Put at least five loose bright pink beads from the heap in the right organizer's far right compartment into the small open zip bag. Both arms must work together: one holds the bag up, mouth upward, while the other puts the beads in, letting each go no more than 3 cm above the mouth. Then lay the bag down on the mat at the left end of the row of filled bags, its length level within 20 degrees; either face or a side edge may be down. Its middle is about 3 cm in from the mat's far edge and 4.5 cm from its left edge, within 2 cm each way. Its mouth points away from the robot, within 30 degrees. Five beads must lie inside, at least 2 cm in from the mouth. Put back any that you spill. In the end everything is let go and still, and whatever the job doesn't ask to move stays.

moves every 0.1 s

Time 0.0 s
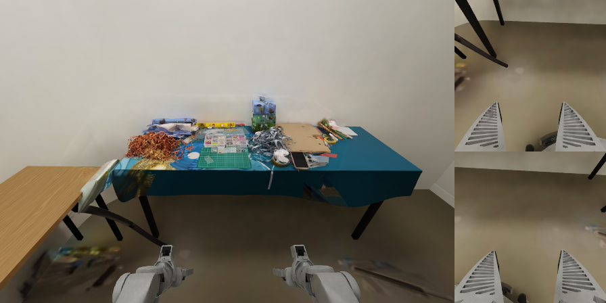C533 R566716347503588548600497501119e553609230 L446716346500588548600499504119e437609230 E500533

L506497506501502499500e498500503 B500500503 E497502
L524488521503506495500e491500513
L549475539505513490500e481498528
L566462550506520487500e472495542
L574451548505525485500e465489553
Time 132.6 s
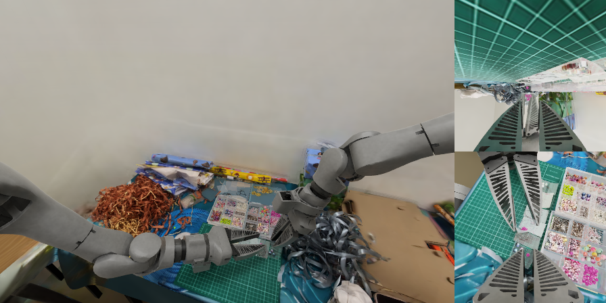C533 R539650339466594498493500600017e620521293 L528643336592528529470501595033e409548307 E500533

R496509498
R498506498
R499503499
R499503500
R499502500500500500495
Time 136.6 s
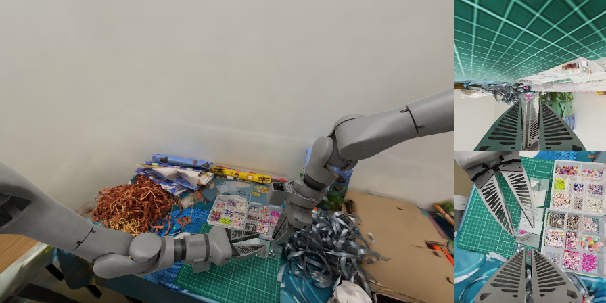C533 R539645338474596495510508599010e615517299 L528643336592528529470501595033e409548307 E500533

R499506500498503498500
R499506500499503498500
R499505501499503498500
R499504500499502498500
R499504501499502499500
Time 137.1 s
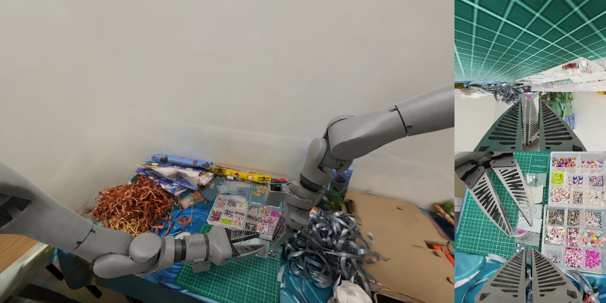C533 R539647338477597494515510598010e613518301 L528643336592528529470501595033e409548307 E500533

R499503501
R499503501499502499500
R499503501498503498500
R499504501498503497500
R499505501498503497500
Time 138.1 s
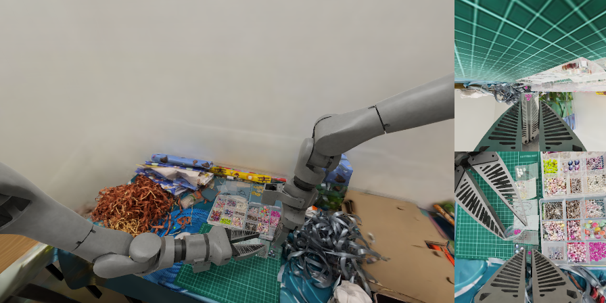C533 R540649338483598490528514595010e608519306 L528643336592528529470501595033e409548307 E500533

R499502501
R499502501
R498501501
R498501501
R498501501
R498501501
R498501501
hold
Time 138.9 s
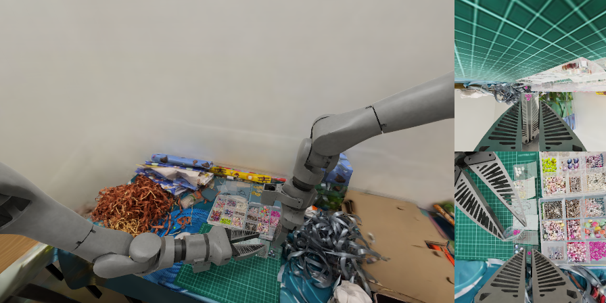C533 R539649338483598491529514595010e607519307 L528643336592528529470501595033e409548307 E500533

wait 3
R499502500
R499503500
R499503500
R499503500
R498503501
R498503501
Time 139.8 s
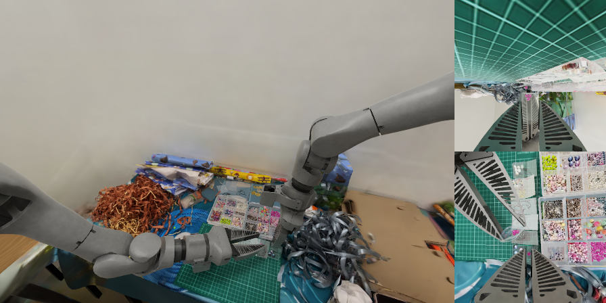C533 R540651338484598490529514595010e607520307 L528643336592528529470501595033e409548307 E500533

R498502501
R498502500
R498503501
R498503501
R498503501
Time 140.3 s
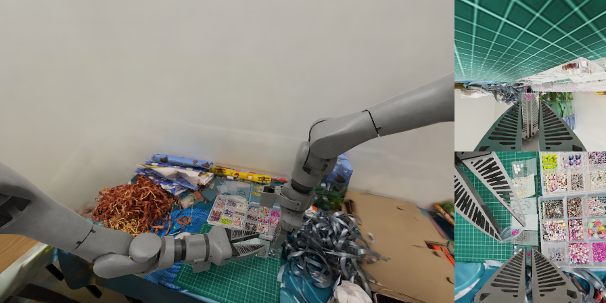C533 R539652338484598490529514595010e607521308 L528643336592528529470501595033e409548307 E500533

R498503500
R498503500
R498502501
R498501501
hold
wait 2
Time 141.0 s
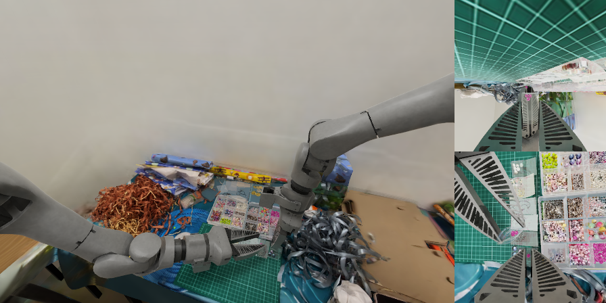C533 R539653339483598491529514595010e606521308 L528643336592528529470501595033e409548307 E500533

hold
hold
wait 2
R500501500496500501500
R500502499493500502500
R501502501492500503500
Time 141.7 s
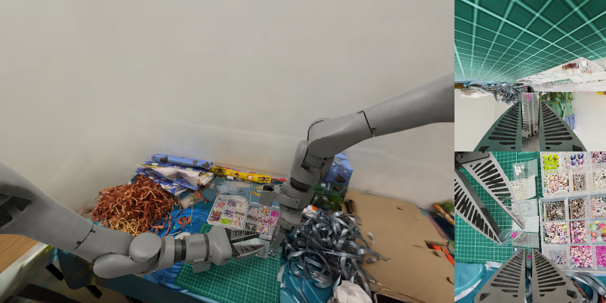C533 R538652338481597484528521594010e605522309 L528643336592528529470501595033e409548307 E500533

R501503500492500503500
R502503501495500501495
R502503500499500500495
R502502499500500499495
R502501499500500499495
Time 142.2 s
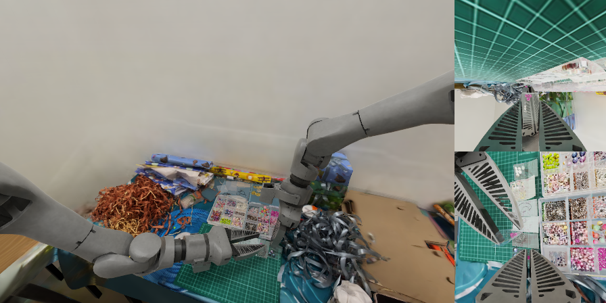C533 R538653339479596479527526593005e604523310 L528643336592528529470501595033e409548307 E500533

R502501499500500500495
R502498500500500500505
R502495500
R502490500
R502486500
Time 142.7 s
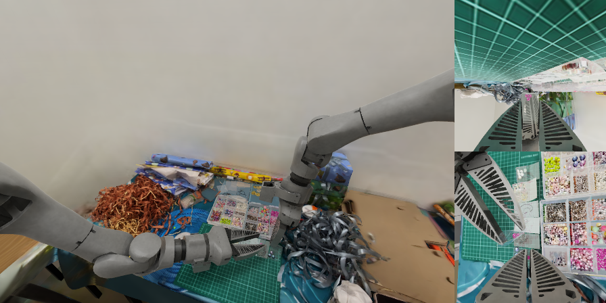C533 R538650339479596479526526593005e604522310 L528643336592528529470501595033e409548307 E500533

R502484500
R501484501
R501484501
R500483501
R500487501
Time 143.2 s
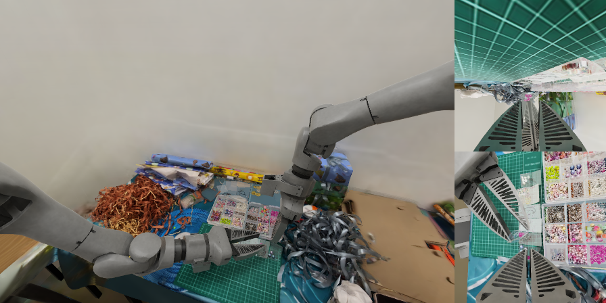C533 R538644338479596479527526593005e605518309 L528643336592528529470501595033e409548307 E500533

R500487502
R500485501
R499482501
R499482501
R500483502
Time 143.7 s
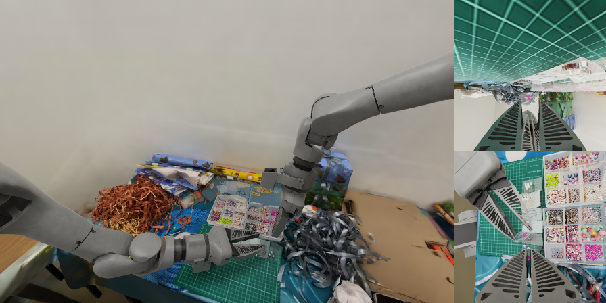C533 R537637338479596479527526593005e605514308 L528643336592528529470501595033e409548307 E500533

R500483502
R500487501
R500493501
R500497501
R500498500
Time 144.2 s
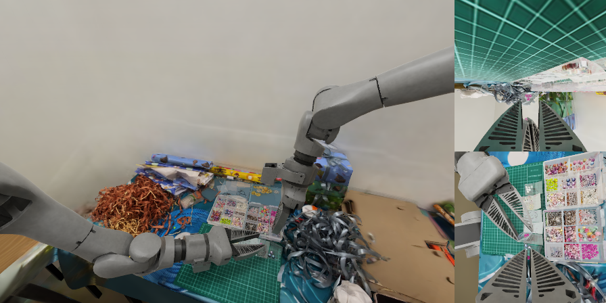C533 R537633339479596479527526593005e605512307 L528643336592528529470501595033e409548307 E500533

R501498500
R501498501
R501498501
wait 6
R499501502500500501500e502502500
R497503507502499505500e508505495
R495506514505498510500e517509489
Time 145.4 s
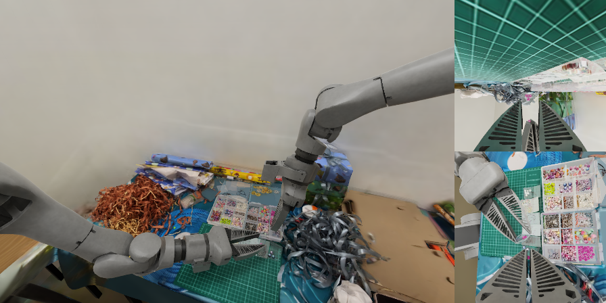C533 R536633341475595482525525594005e607513305 L528643336592528529470501595033e409548307 E500533

R494508515507497514500e525514482
R491506513509495517500e529519476
R489504508509494519500e531522471
R488501500509493520500e530524467
R487497492510492521500e528525464
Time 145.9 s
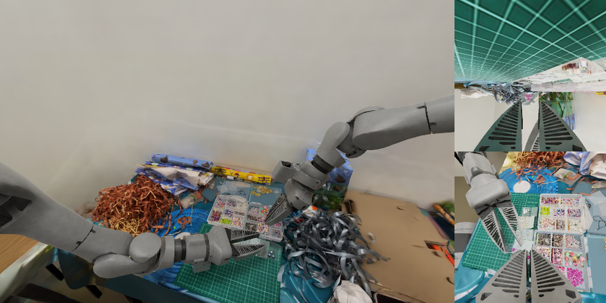C533 R532633347449586493509514599005e621521293 L528643336592528529470501595033e409548307 E500533

R486493485509491520500e525525463
R486490480508491518500e520523466
R489492477507493515500e515520469
R491493479505494512500e511515475
R493494486503496508500e506510485
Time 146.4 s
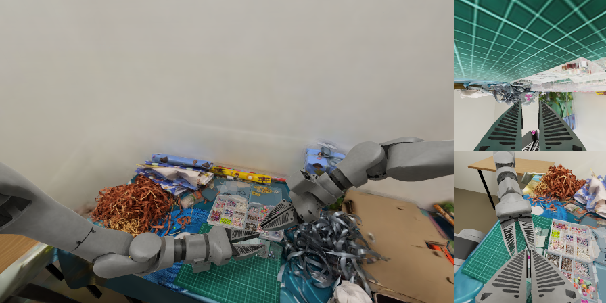C533 R527628339430571495494501600005e629530278 L528643336592528529470501595033e409548307 E500533

R497499492501498504500e503505493
R499503495
R500504496
R500504496
R500503496
R500503496
R500503497
R500503497
R500503496
R500503496
R500503497
R499502497
R499502497
R500503497
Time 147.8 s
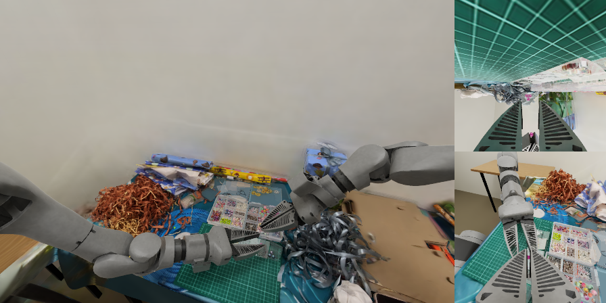C533 R527628338428569495493500600005e630531277 L528643336592528529470501595033e409548307 E500533

R500503497500500500514
R499502497
R499502497
R500502498499500500492
R501503498499500499495
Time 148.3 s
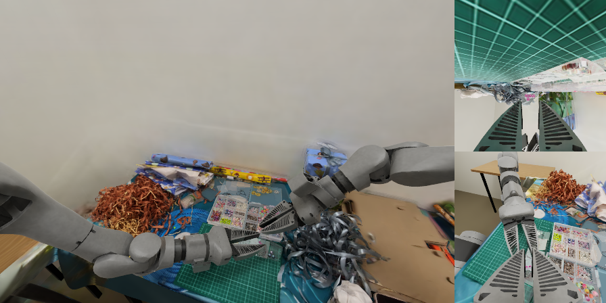C533 R526628337428569495493500600011e630531277 L528643336592528529470501595033e409548307 E500533

R501503498500500499495
R500502498
R500502498
R501503498
R501503498
R501503499
R501503499
R501503498
R500503498
R500503498
R500503498
R500503498
R500503498
R501502498
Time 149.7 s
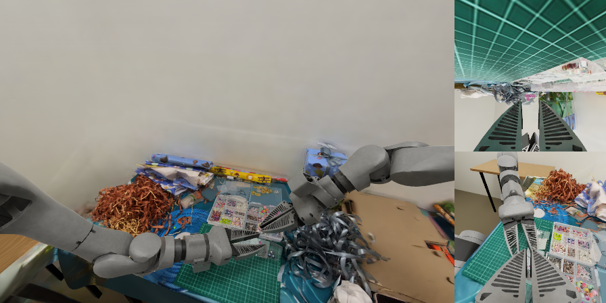C533 R527628337429570495493500600007e630531276 L528643336592528529470501595033e409548307 E500533

R500502498
hold
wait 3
R504506511500503500500e499502502
R515519540503513500500e499507504
R530532570506523499500e498512505
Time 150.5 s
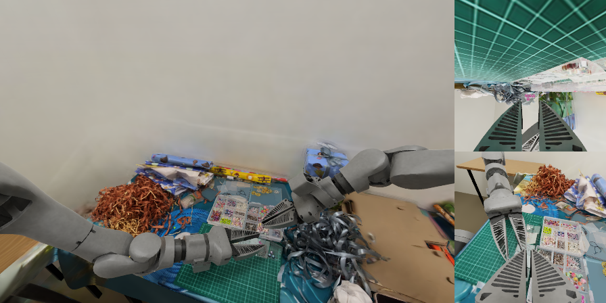C533 R531633348429570506505497600007e630533277 L528643336592528529470501595033e409548307 E500533

R546541581507528497500e497515506
R552540571506526496500e497515505
R540529545504518497500e498512503
R517513518501508499500e499506502
R502502505
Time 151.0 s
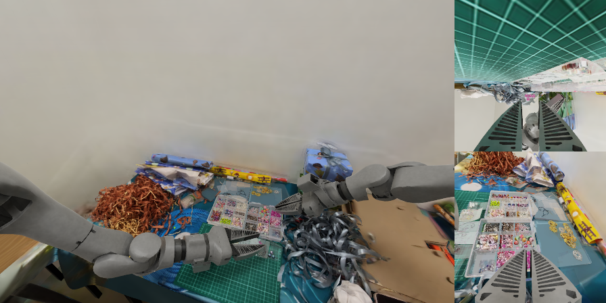C533 R548647372439572532535488593007e629538278 L528643336592528529470501595033e409548307 E500533

R499498503
R500499502
R499499502
R499499502
R499499502
R499498502
R499498502
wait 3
R499501502
R498503503
R498503502
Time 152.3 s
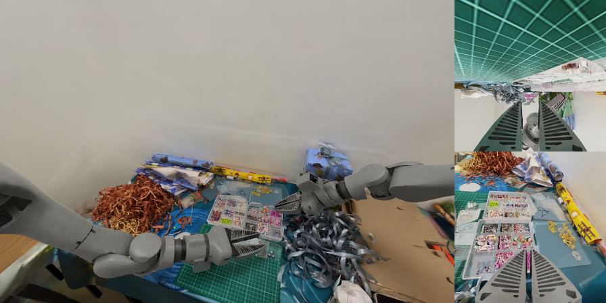C533 R548647373439572532536489593007e628538279 L528643336592528529470501595033e409548307 E500533

R499502501
R499503501
R499503501
R499503501
R499503501
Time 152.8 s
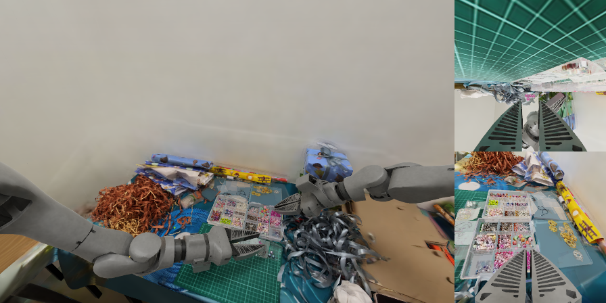C533 R548648373439572532536489593007e628538280 L528643336592528529470501595033e409548307 E500533

R499503501
R499503501
R499502501e498497505
R499503501e498496505
R500501502
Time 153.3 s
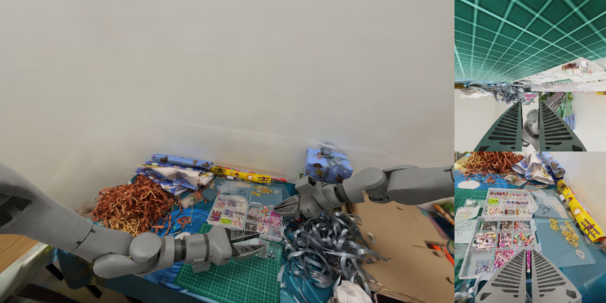C533 R547650373438572532536489593007e627538281 L528643336592528529470501595033e409548307 E500533

R500501502
R500503501
R500503500
R500504499
R500503500
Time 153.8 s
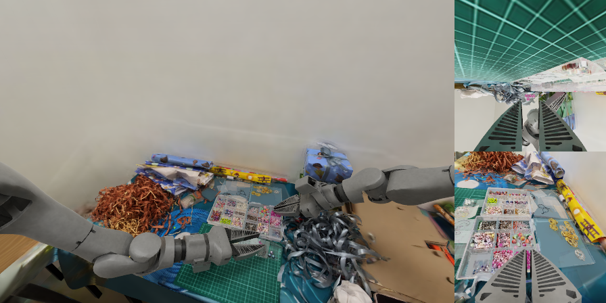C533 R547651374438572532536488593007e627538282 L528643336592528529470501595033e409548307 E500533

R500502500
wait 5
R500502499
R500503498
R500503498
R500502498
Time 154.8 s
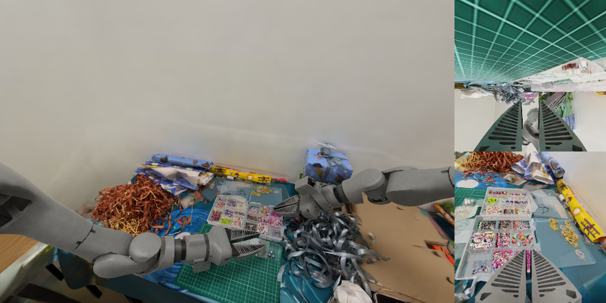C533 R547651374438572533536488593007e627538282 L528643336592528529470501595033e409548307 E500533

R500502499
R500502499
R500502499
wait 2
R501502499
R501503499
R501503499
R501503499
R501503500
R500503500
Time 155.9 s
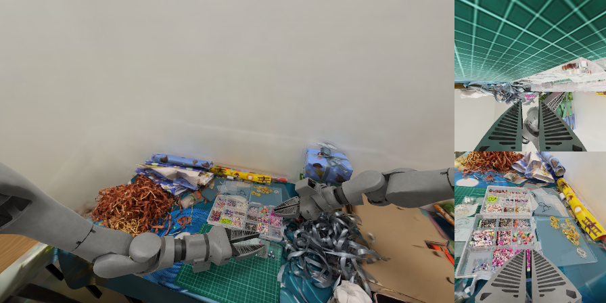C533 R548652373438572533536489593007e627539282 L528643336592528529470501595033e409548307 E500533

hold
hold
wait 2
R500500500500500500495
R500500500500500500495
hold
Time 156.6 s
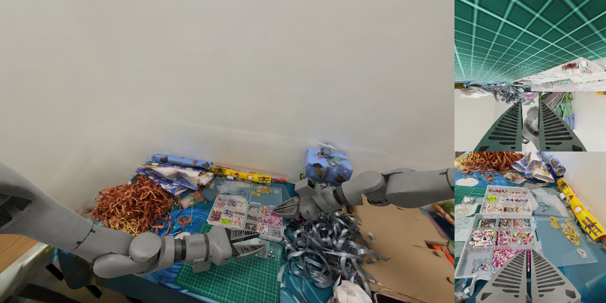C533 R547652373438572533536488593005e627539282 L528643336592528529470501595033e409548307 E500533

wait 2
R500498500500499500505
R500496500
R500490501
R501485501
R502484501
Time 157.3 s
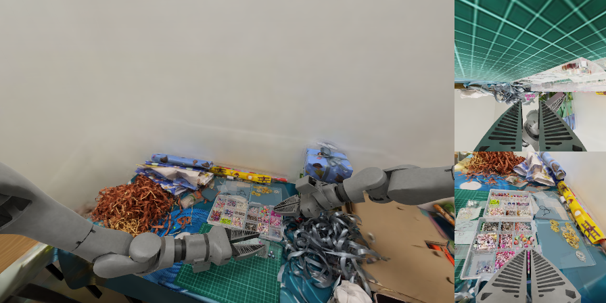C533 R547649373438571532535489593005e628538281 L528643336592528529470501595033e409548307 E500533

R502484502
R502484502
R502485502
R501491502
R501497502
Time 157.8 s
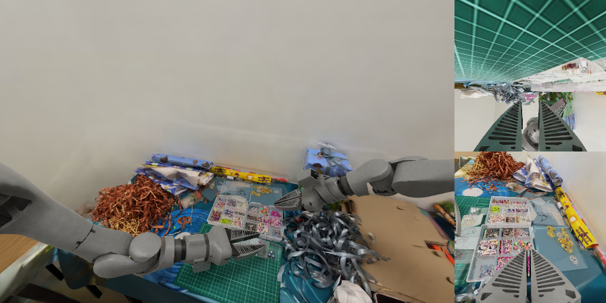C533 R547642373438571532535488593005e629535279 L528643336592528529470501595033e409548307 E500533

R502501500
R502501500
R502501500
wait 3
R494497490499498500500e501498497
R478487465496493501500e504494489
R460473437493487503505e507490481
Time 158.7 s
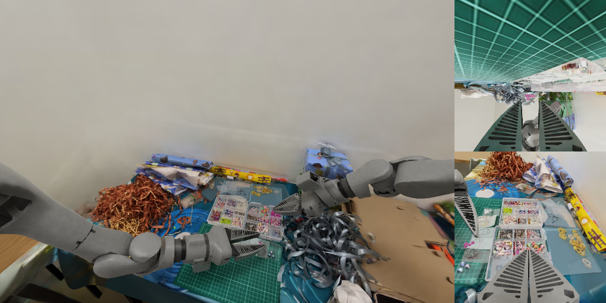C533 R542641362435573524528493596000e630534276 L528643336592528529470501595033e409548307 E500533

R450462424493484504500e507490476
R452459430495484504500e506493478
R466468453498489503500e504497485
R485484482500496501500e502499493
R497494499
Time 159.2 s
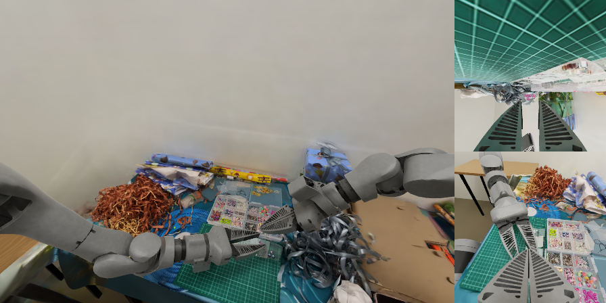C533 R526628337430571507510501599000e632531268 L528643336592528529470501595033e409548307 E500533

R500499502
hold
hold
R500500501500500500514
R500500501500500500509
R500500501500500500506
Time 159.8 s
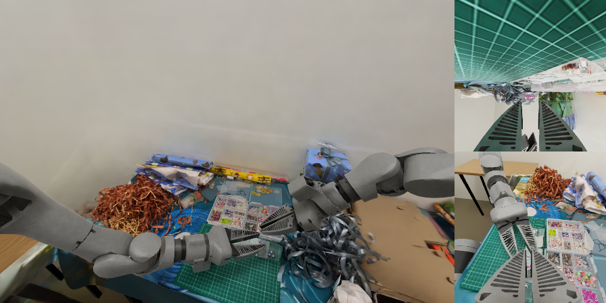C533 R526628337430571507510501599009e632531268 L528643336592528529470501595033e409548307 E500533

hold
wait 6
R507506505499501498500e499498505
R524519519498503492500e496492517
R543532535496506485500e491487533
R553539547495508479500e484484546
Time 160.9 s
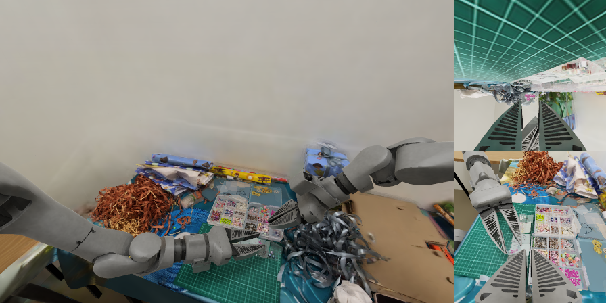C533 R537635348441580509517501599009e629528277 L528643336592528529470501595033e409548307 E500533

R550538553495508478500e476486555
R537532551495507480500e470492556
R520525545496506484500e467498551
R505520532497504488500e470502541
R499514518498502493500e479503526
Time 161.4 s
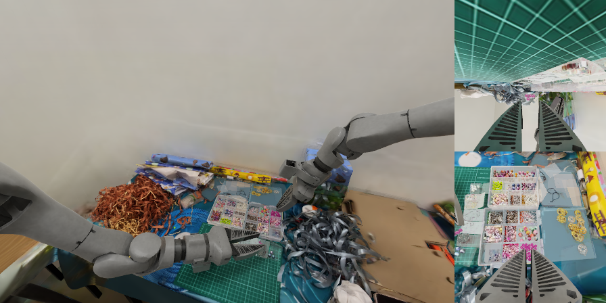C533 R549646372465593510528500596009e617524299 L528643336592528529470501595033e409548307 E500533

R499508505499501497500e490502511
R501503500
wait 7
R501503500
R501504500
R501505500
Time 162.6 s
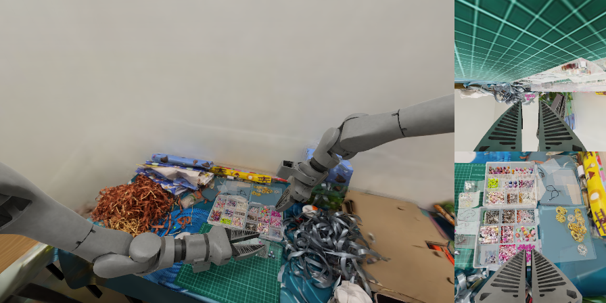C533 R549648372467594510529500596009e615525301 L528643336592528529470501595033e409548307 E500533

R501506500
R500506500
R499505499
R498505499
R498505500
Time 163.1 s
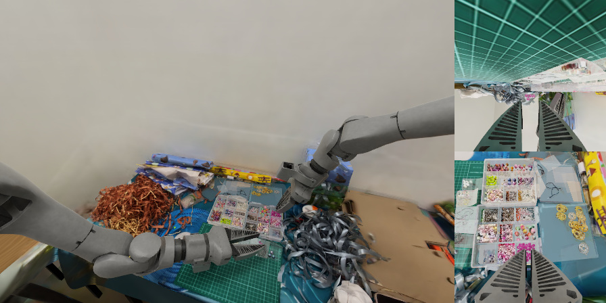C533 R550649372467594510529500596009e614526301 L528643336592528529470501595033e409548307 E500533

R499505500
R499504500
R498504500
R498505500
R498505500
